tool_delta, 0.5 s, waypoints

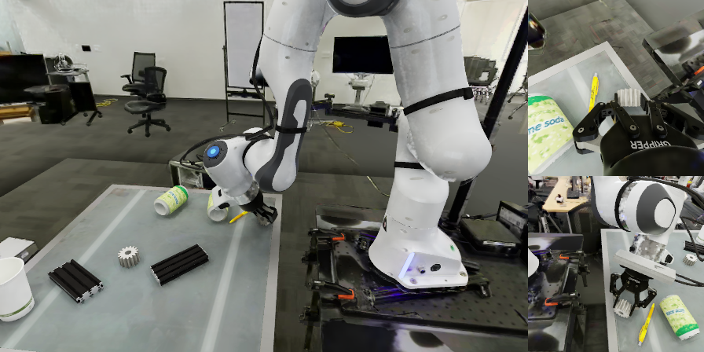R 11 548 758, 35 82 45, 79 -1 -61, 51. Camera 573, 1 47 88, 100 -1 0

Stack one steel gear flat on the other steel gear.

R507490456506490530459
